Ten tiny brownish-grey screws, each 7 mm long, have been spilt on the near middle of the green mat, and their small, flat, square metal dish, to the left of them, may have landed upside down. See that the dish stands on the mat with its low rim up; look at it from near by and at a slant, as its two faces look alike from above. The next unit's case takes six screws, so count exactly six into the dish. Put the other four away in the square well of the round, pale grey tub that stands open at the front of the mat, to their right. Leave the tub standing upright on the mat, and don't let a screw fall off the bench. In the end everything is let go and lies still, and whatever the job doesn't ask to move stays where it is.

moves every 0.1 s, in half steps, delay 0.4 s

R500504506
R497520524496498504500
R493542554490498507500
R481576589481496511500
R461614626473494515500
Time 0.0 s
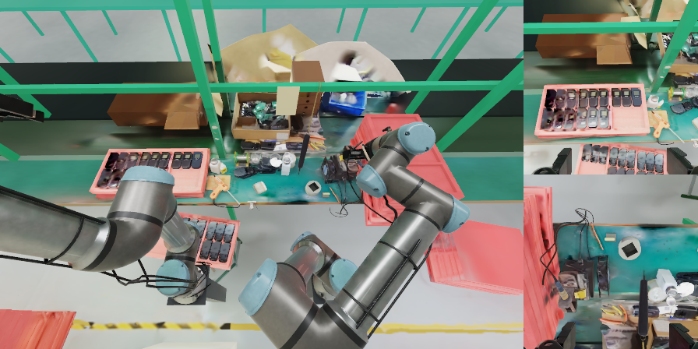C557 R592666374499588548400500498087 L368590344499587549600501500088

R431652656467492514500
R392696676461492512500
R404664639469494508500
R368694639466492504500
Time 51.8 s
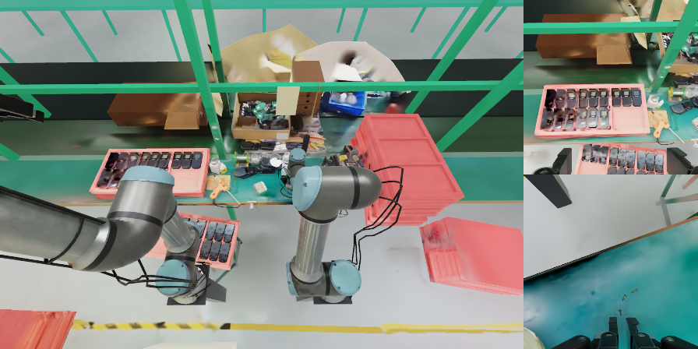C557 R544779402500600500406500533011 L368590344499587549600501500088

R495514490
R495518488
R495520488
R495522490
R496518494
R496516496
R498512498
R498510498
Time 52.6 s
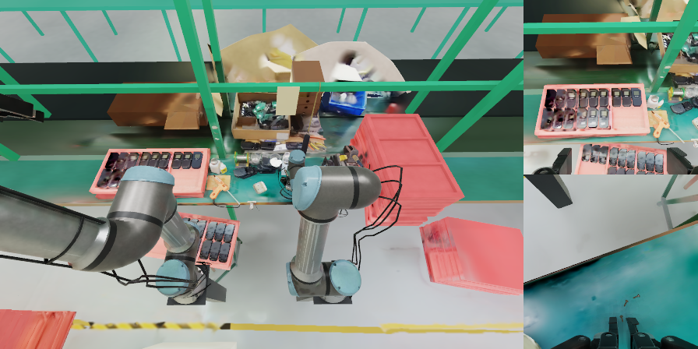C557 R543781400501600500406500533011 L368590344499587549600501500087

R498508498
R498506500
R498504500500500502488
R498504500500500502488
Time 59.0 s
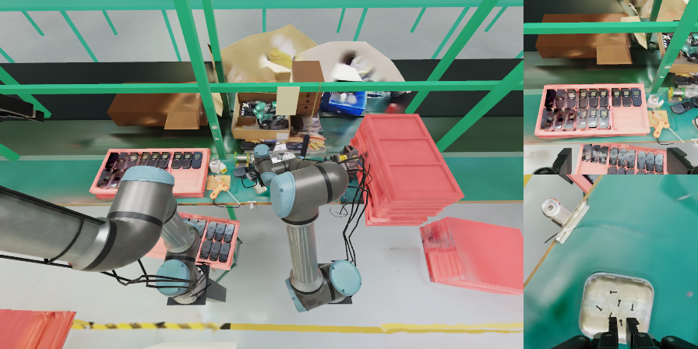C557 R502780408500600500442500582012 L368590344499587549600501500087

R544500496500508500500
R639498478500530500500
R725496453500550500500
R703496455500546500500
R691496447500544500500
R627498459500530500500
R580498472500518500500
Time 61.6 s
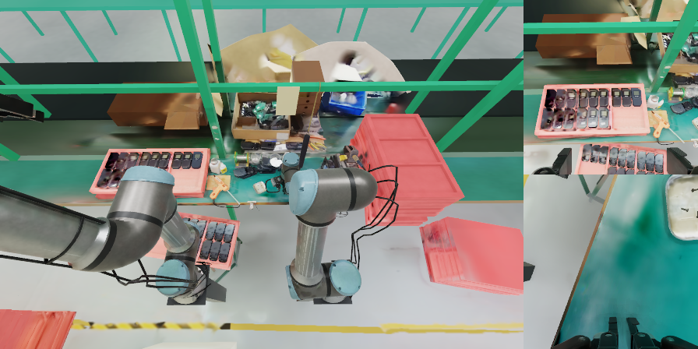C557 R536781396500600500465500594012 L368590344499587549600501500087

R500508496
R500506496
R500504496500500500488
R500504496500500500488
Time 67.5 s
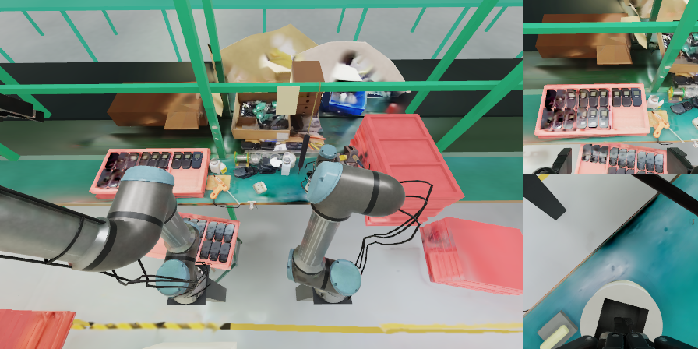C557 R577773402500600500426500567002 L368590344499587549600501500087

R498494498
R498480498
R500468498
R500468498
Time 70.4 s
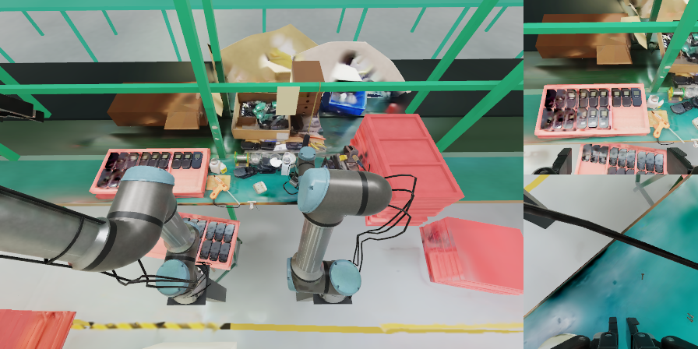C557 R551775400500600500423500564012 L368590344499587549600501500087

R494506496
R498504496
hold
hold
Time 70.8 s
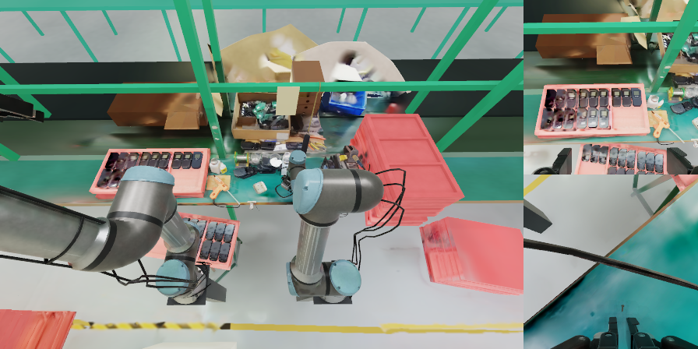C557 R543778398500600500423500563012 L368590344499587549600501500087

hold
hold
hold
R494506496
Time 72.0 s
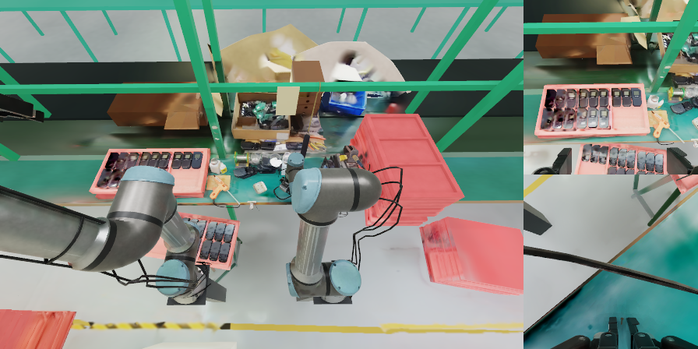C557 R541781396500600500423500563012 L368590344499587549600501500087

R498504500
hold
R498502500500500500488
R498500500500500500488
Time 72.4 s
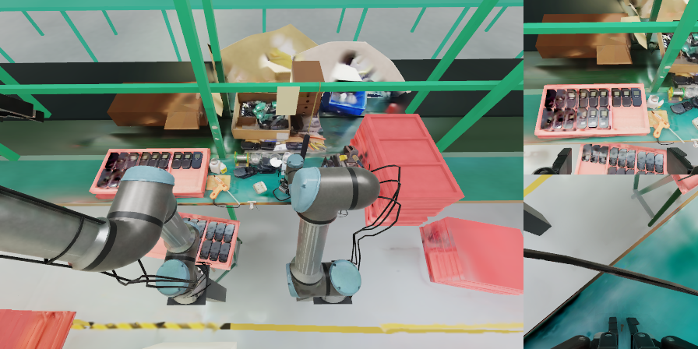C557 R541783396500600500423500563012 L368590344499587549600501500087

R498500500500500500488
hold
hold
hold
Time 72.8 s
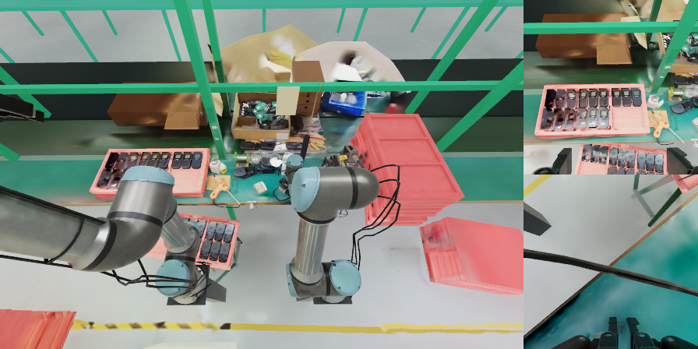C557 R540783396500600500423500563012 L368590344499587549600501500087

R502494500
R504486500
R508476500
R512466503
R516458505
R520454505
R520452503
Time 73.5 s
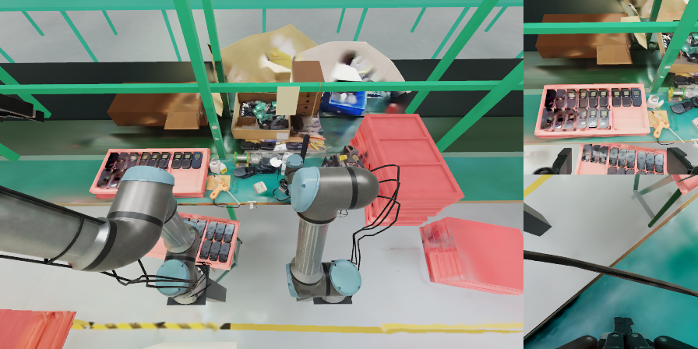C557 R540783395500600499423500563002 L368590344499587549600501500087

R520456503
R514468503
R510478503
R506486502
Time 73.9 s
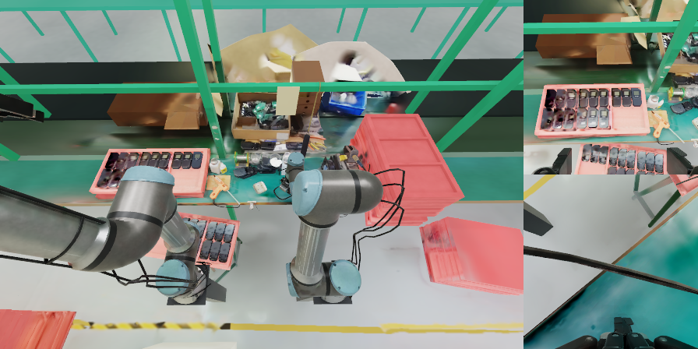C557 R542778396500600499423500563002 L368590344499587549600501500087

R504492502
R504494502
R502496502
hold
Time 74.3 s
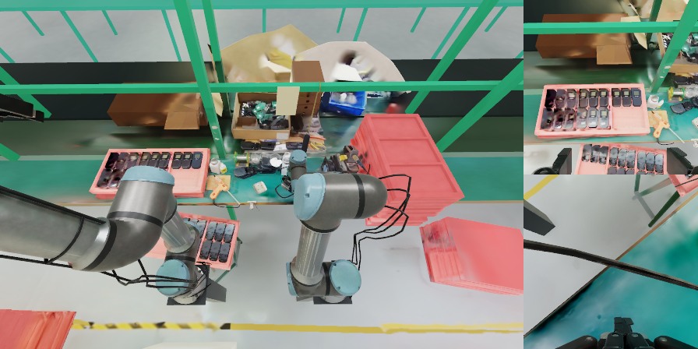C557 R543775396500600499423500563002 L368590344499587549600501500087

hold
hold
hold
hold
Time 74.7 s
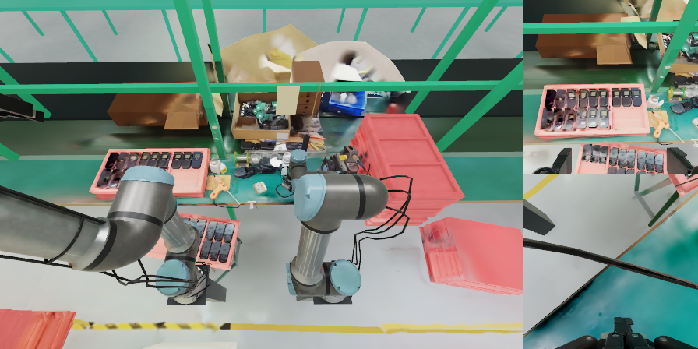C557 R544774396500600500423500563002 L368590344499587549600501500087

R508500502
R531498510500492500498
R567496518500484500498
R603492526500476500498
R635488530500468500498
R655486529500464500498
R659486525500464500498
R647486518500468500498
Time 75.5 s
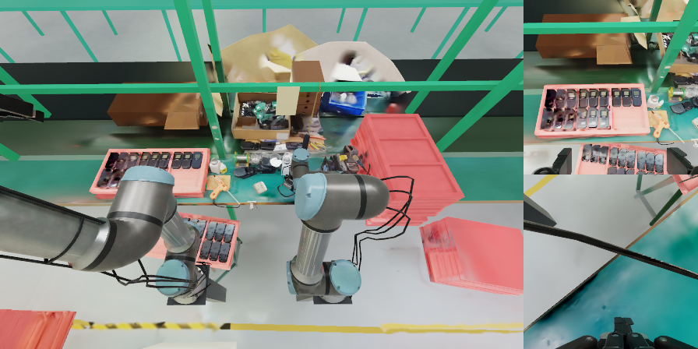C557 R547773397500600500421500561002 L368590344499587549600501500087

R616490511500474500498
R578492506500482500498
R546496503500490500498
R524498501
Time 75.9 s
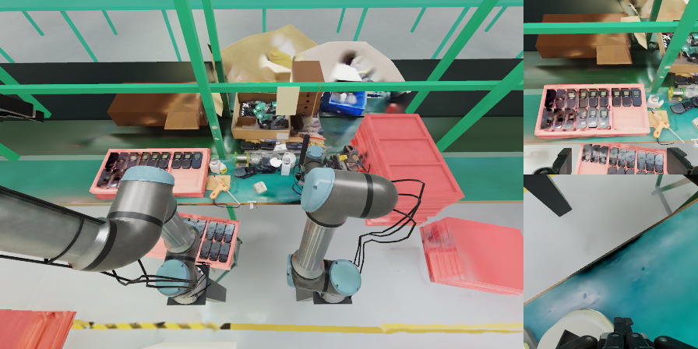C557 R564772401500600500413500550002 L368590344499587549600501500087

R512498501
R506498500
hold
hold
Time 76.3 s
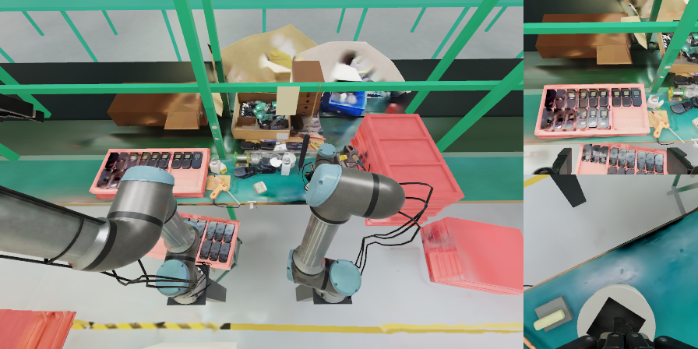C557 R575771402500600500409500542002 L368590344499587549600501500087

hold
hold
hold
R498512500
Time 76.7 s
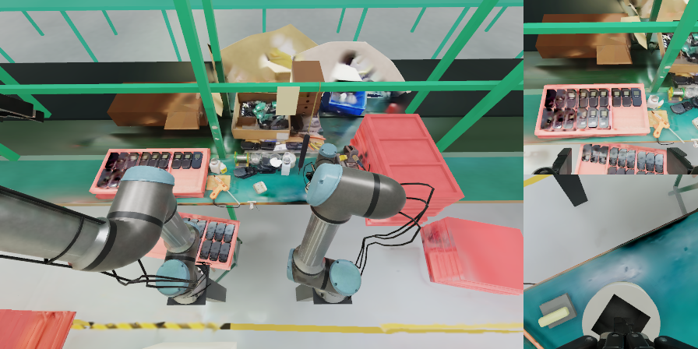C557 R577771402500600500409500541002 L368590344499587549600501500087

R498526500
R498536500
R498544498
R498538498500500500514
R498532498500500500507
R498522498500500500507
R498514498500500500507
R498496498
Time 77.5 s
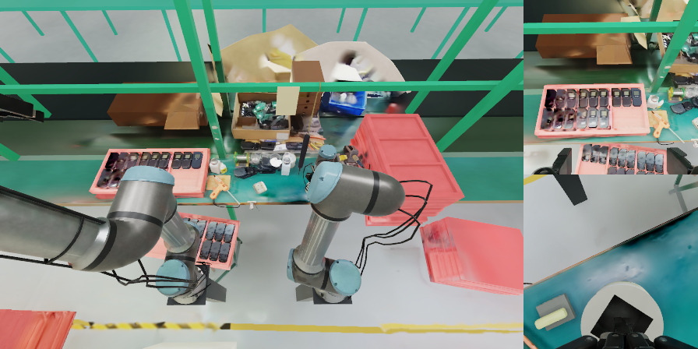C557 R577774402500600500409500542002 L368590344499587549600501500087

R498482498
R498468498
R498468498
R498462500500500500507
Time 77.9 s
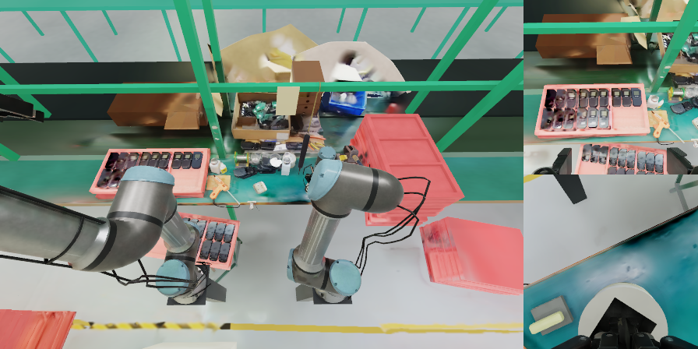C557 R577776402500600500409500542010 L368590344499587549600501500087

R498460500500500500507
R498456500500500500507
R500456500500500500507
R500466500
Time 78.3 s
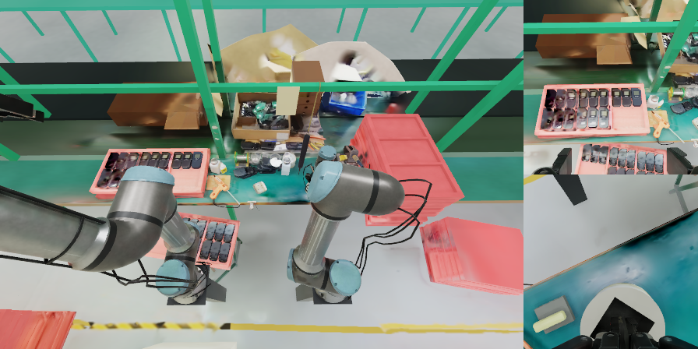C557 R577774402500600500409500542009 L368590344499587549600501500087

R500476502
R500486502
R500492502
R500496500
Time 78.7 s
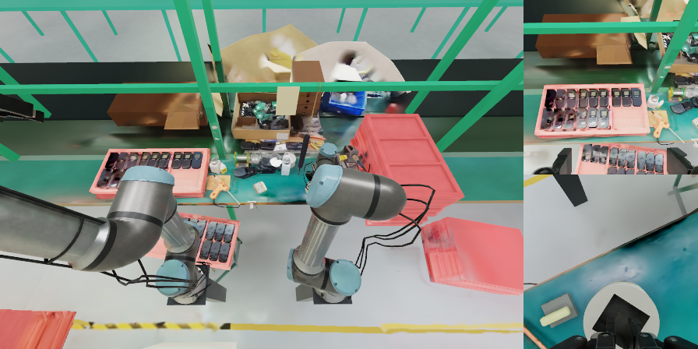C557 R576769402500600500409500542016 L368590344499587549600501500087

hold
hold
hold
hold
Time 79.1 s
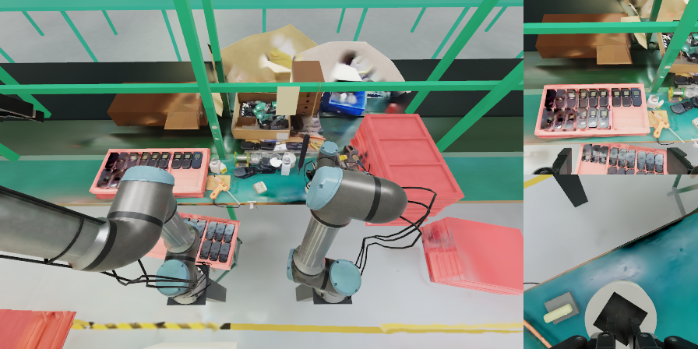C557 R577767402500600500409500542016 L368590344499587549600501500087

hold
R465514520500490500500
R383546557500470500500
R295582587500448500500
R309576577500454500500
R308580565500454500500
R366556538500470500500
R413538523500480500500
R451522511500490500500
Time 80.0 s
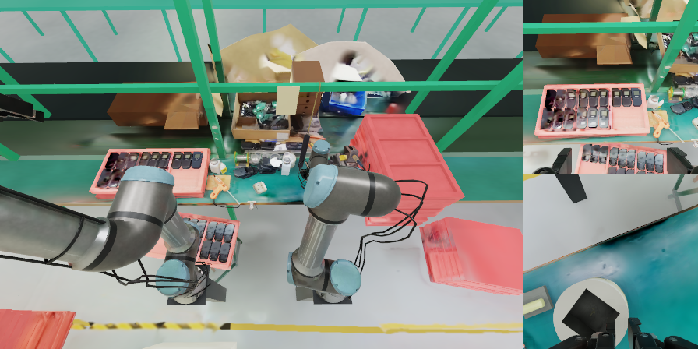C557 R566771407500600500405500532016 L368590344499587549600501500087

R476512507
R488508503
R494506502
R498504500
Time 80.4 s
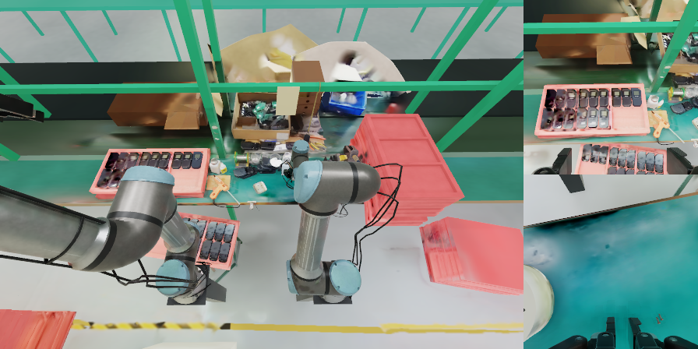C557 R547778413500600500402500518016 L368590344499587549600501500087

hold
hold
hold
hold
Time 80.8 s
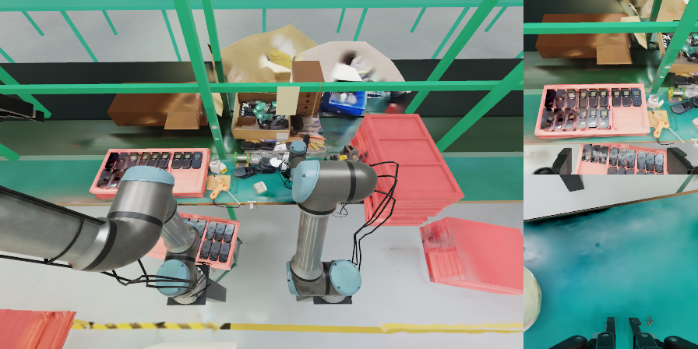C557 R545779414500600500401500516016 L368590344499587549600501500087

R490502501
R480506503
R468510504
R460512508
R455512510
R463510508
R472510506
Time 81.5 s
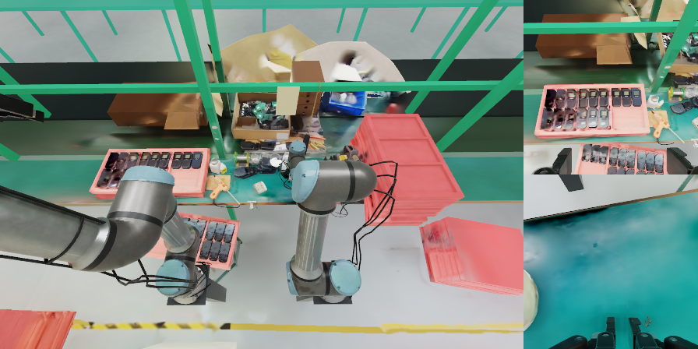C557 R544780414500600500401500517016 L368590344499587549600501500087

R478512505
R486512503
R490510503
R494508502
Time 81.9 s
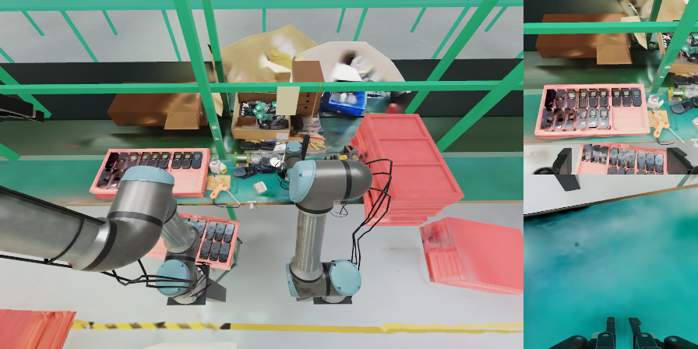C557 R540781415500600500401500517016 L368590344499587549600501500087

R496506502
R498504502
hold
R498500500500500500484
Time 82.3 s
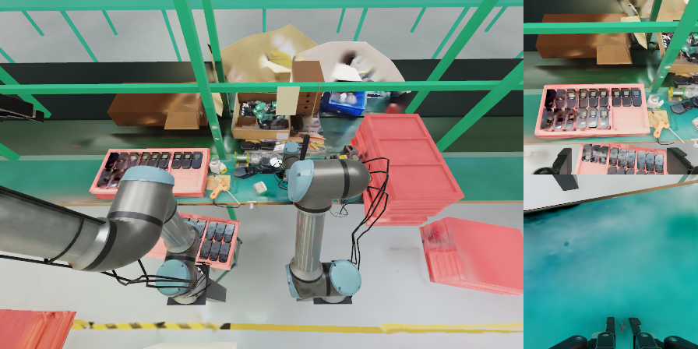C557 R538782415500600500401500517016 L368590344499587549600501500087

R498500500500500500484
R498500500500500500484
hold
hold
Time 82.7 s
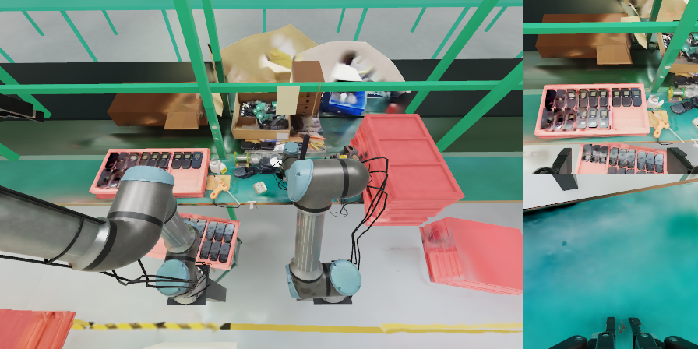C557 R537783415500600500401500517016 L368590344499587549600501500087

hold
R504494500
R506486500
R514478499
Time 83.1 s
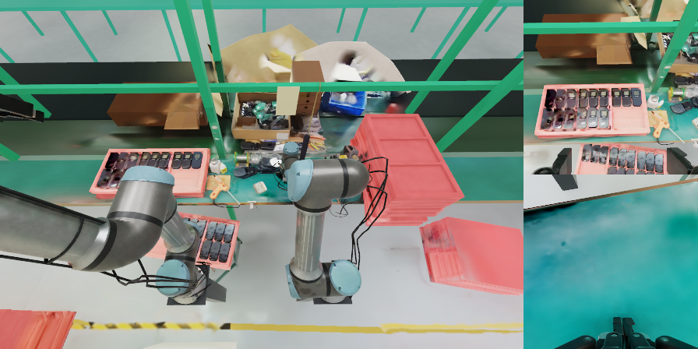C557 R537783415500600500401500517004 L368590344499587549600501500087

R522470499
R528464500
R532464498
R534462496
R536462496
R534464496
R526474495
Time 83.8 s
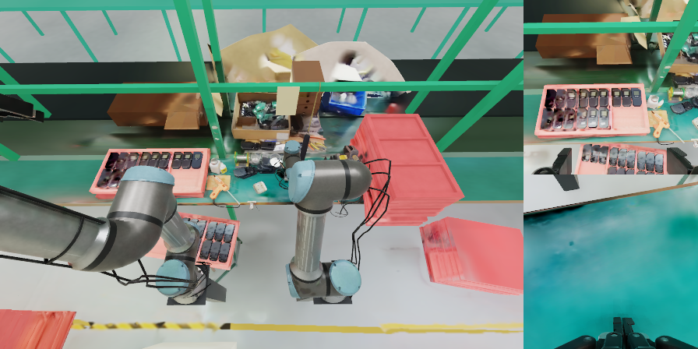C557 R539780415500600500401500517003 L368590344499587549600501500087

R518482497
R510490499
R506494498
R504496498
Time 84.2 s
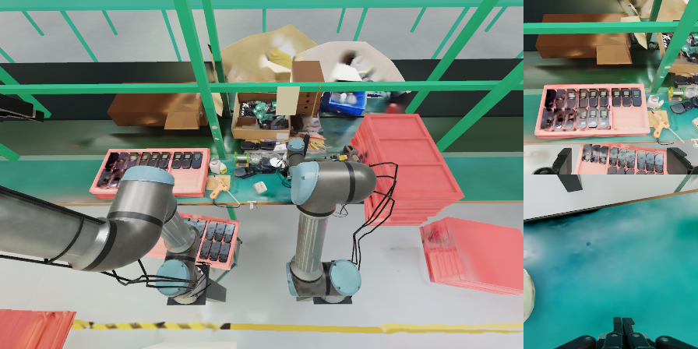C557 R543776415500600500401500517003 L368590344499587549600501500087

R504496498
hold
hold
hold
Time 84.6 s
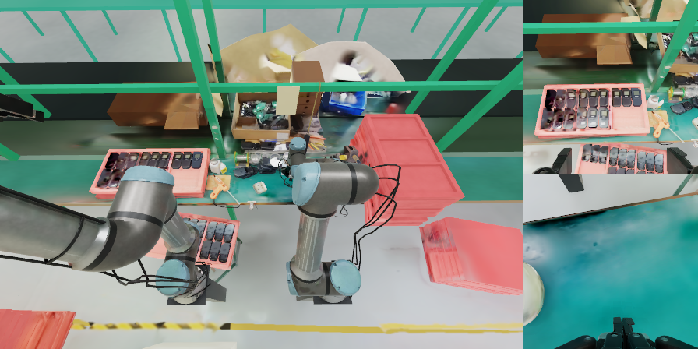C557 R544774415500600500401500517003 L368590344499587549600501500087

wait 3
R514500497500496500497
R553494487500492500497
R606488470500484500497
R651482450500476500497
R678480432500472500497
R677482424500472500497
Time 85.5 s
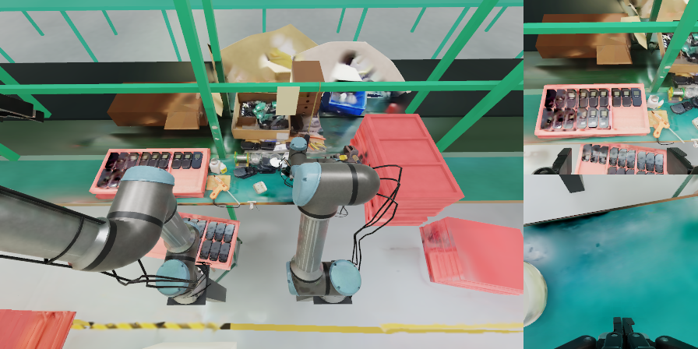C557 R545774414500600500401500516003 L368590344499587549600501500087

R644486432500476500497
R599490451500484500497
R558494469500490500497
R531496484
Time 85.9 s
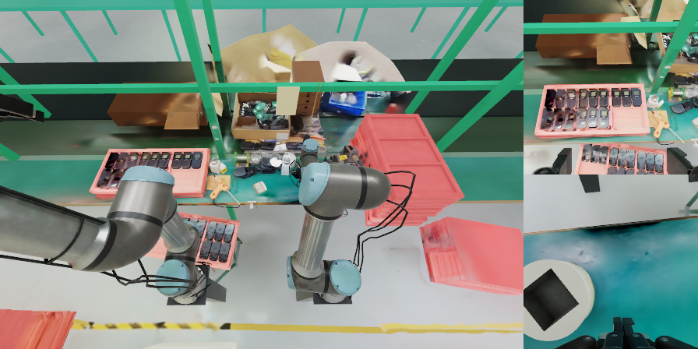C557 R561772409500600500400500508003 L368590344499587549600501500087

R514498493
R506498498
hold
hold
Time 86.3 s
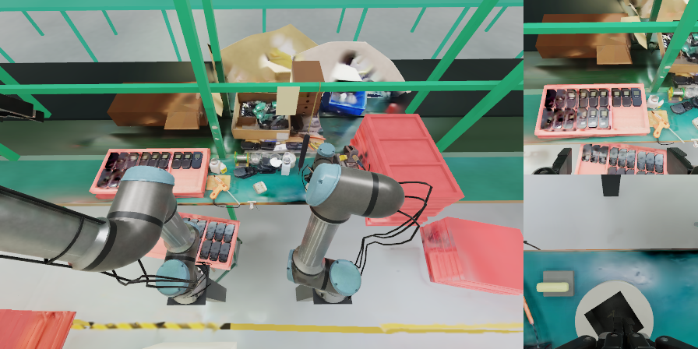C557 R575771402500600500400500500003 L368590344499587549600501500087

hold
hold
R500512500
R500524500
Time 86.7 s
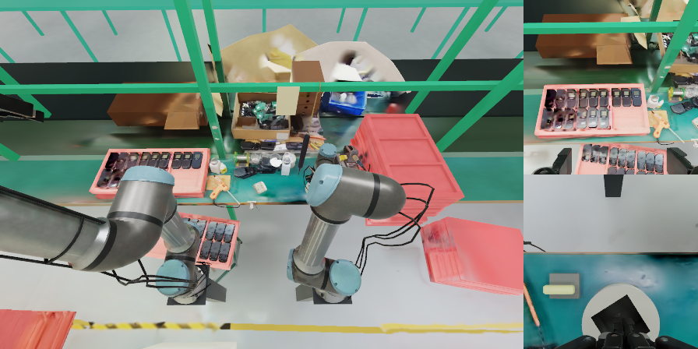C557 R576771402500600500400500499003 L368590344499587549600501500087

R500536500
R498542498
R498538498500500500514
R498532498500500500506
R498522498500500500506
R498514498500500500506
R498496498
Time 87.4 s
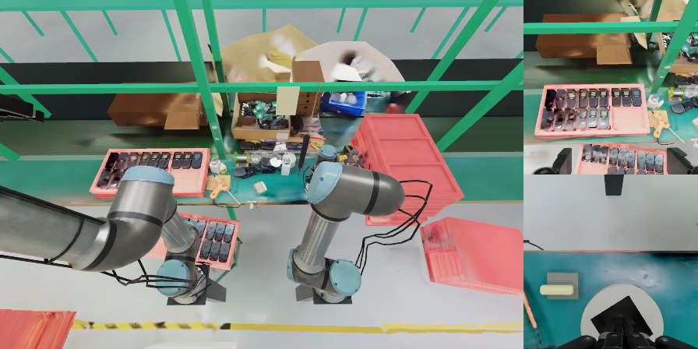C557 R576774402500600500400500499003 L368590344499587549600501500087

R498482498
R498468498
R500468500
R500466502
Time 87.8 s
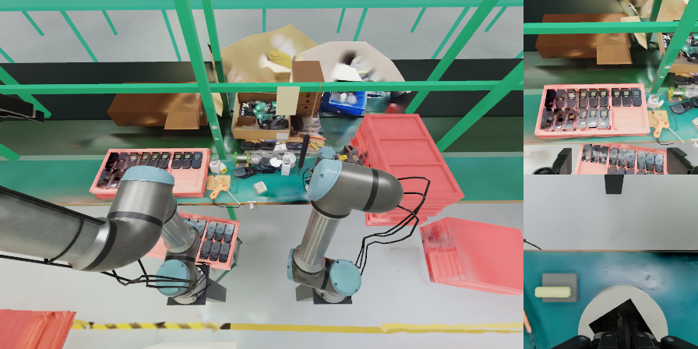C557 R576776402500600500400500499010 L368590344499587549600501500087

R500466502
R500462502500500500540
R500458500500500500540
R500466500500500500540
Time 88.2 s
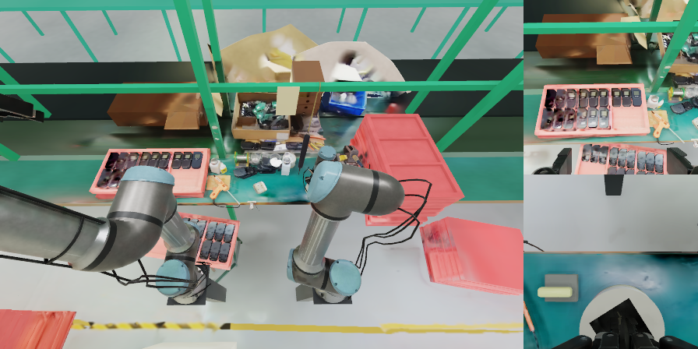C557 R576774402500600500400500499009 L368590344499587549600501500087

R500474500500500500540
R500484500500500500540
R500490502500500500540
R500494502500500500538
